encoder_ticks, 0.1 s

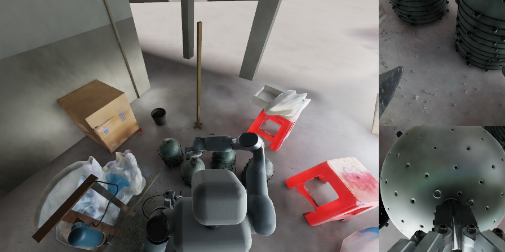R joints 42 81 -97 83 65 -40 -37, 473 50 326, 1 13 -99, 99 12 2, 3. L joints 115 -73 -28 -122 -12 15 -3, 296 208 215, 80 -12 -59, -14 -99 2, 101. Camera -110 78 1475, 66 0 -75, -2 -100 -2
2528,2968,948,2995,2783,1596,1629,3,3351,1217,1726,655,1910,2214,2015,101

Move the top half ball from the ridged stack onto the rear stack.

2529,2970,948,2995,2784,1594,1633,15,3351,1217,1726,655,1910,2214,2015,101
